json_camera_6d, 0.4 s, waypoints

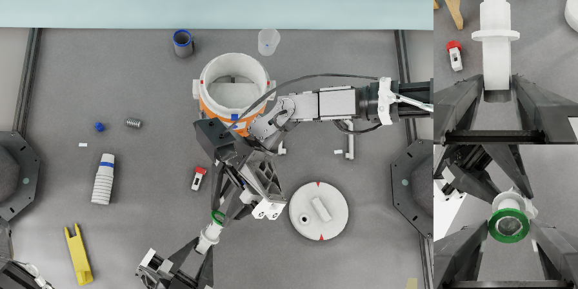R 7 112 628, -50 79 35, -45 -58 67, 33. L -26 180 679, 42 -66 62, 84 55 1, 23. Camera 810, 0 -28 -96
{"right": {"position": [0.007, 0.112, 0.628], "rotation": [-0.741, -0.175, -0.648, -0.452, -0.584, 0.674], "gripper": 0.033}, "left": {"position": [-0.026, 0.180, 0.679], "rotation": [0.346, -0.515, -0.784, 0.837, 0.547, 0.010], "gripper": 0.023}}

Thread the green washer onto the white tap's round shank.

{"right": {"position": [0.009, 0.113, 0.631], "rotation": [-0.744, -0.178, -0.644, -0.450, -0.579, 0.680], "gripper": 0.000}, "left": {"position": [-0.026, 0.180, 0.680], "rotation": [0.345, -0.516, -0.784, 0.837, 0.546, 0.009], "gripper": 0.000}}
